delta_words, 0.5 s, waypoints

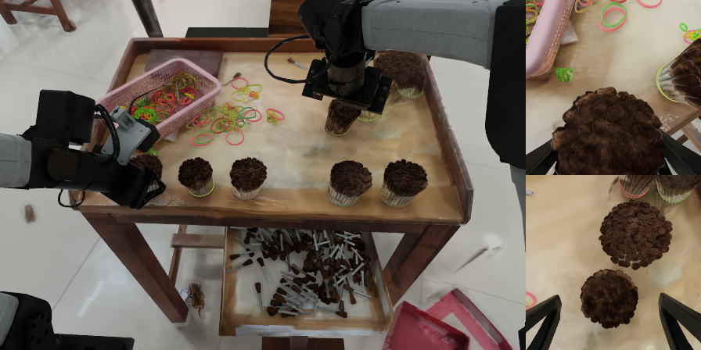R 143 474 539, 20 87 45, 92 0 -39, 95. L -227 521 395, 33 81 49, 83 -1 -55, 65. Camera 554, -3 79 61, 100 3 0

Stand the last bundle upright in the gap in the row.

R left 1 down 46 near 1 tipnear 1 open 1 L right 0 tipaway 0 open 23
